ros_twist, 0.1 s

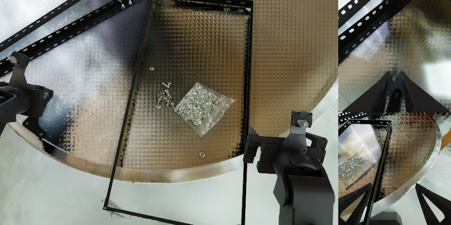R 449 -232 51, 79 0 -62, -1 -100 -2, 99. L 548 318 13, 60 -12 -79, -20 -98 0, 28. Camera 264 -45 607, 38 7 -92, 6 -100 -5

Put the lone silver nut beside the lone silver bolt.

right_twist: {linear: {x: 0.000, y: 0.000, z: 0.000}, angular: {x: 0.00, y: 0.00, z: 0.00}}
right_gripper: {position: 0.099}
left_twist: {linear: {x: -0.005, y: -0.001, z: -0.006}, angular: {x: 0.00, y: 0.00, z: 0.00}}
left_gripper: {position: 0.030}
